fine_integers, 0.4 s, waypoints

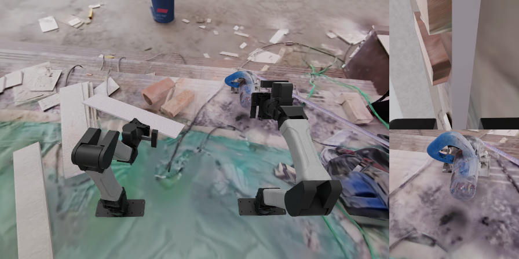R 340 -292 217, 73 2 -68, 2 -100 -1, 73. L 413 287 52, 92 -11 -37, -35 15 -92, 8. Camera -160 6 918, 51 -2 -86, -1 -100 2
33953,-29178,21717,-28629,-177,-12465,7298,41307,28708,5216,-13123,16396,-10132,809

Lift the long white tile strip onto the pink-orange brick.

33949,-29177,21704,-28631,-177,-12458,7298,40499,28991,8790,-12639,15395,-10890,57
